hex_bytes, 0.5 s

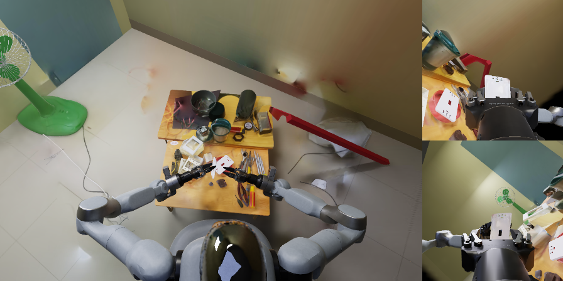R 57 1164 466, -95 -15 26, 6 76 65, 74. L 2 1170 495, 92 -7 39, 19 -79 -59, 62. Camera 1352, -1 88 48, 100 1 0

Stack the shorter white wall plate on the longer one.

8898DE72077247158958379867D913A9B4F5A40CB4
